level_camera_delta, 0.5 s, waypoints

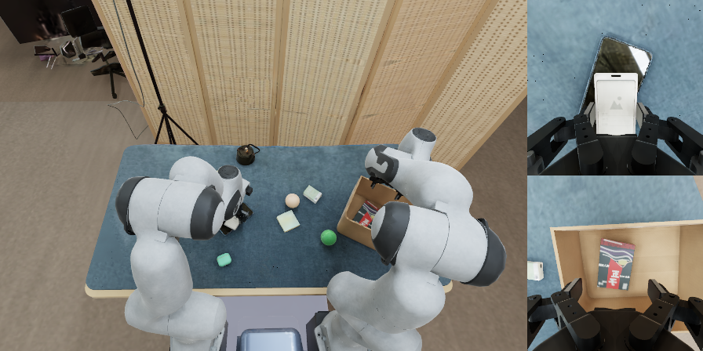R 481 988 591, -1 100 -1, 85 0 -53, 85. L -102 1149 556, 0 100 -3, 88 -1 -47, 52. Camera 1189, 1 83 56, 100 -2 0

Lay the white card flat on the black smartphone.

R501500500500500500499 L498509508502501499460
